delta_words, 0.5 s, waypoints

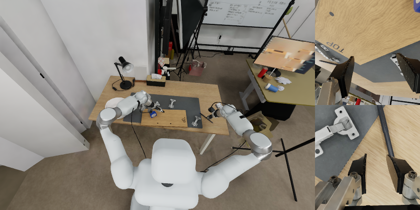R 512 1087 708, -13 92 36, 87 -6 48, 29. L 64 1045 756, 65 75 13, -55 34 76, 56. Camera 1162, 2 79 62, 100 -2 0

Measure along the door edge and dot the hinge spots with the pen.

R right 38 up 8 away 13 tipnear 8 ccw 11 tipright 1 close 1 L left 71 up 3 near 5 tipaway 5 cw 9 tipleft 20 open 1
